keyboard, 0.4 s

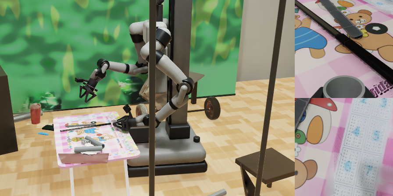R -394 720 1965, -48 82 -30, -52 0 85, 89. L -188 821 1814, -95 16 25, 25 0 97, 25. Base. Camera 857, 0 34 94, 100 0 0

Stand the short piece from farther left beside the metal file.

L> a1 r4 w2 j1 x25
